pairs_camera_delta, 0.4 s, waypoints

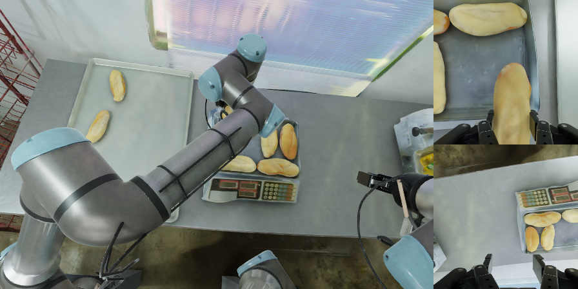R 382 84 625, -2 -6 100, -97 -22 -3, 61. L 50 -120 914, -13 39 91, -99 -14 -8, 50. Camera 972, 13 -39 -91

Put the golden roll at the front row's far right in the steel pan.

R: position x=+0 y=+0 z=+0 grip=+1 | L: position x=+88 y=+74 z=-17 rotation rx=+0.5 ry=-1.5 rz=-3.6 grip=-1
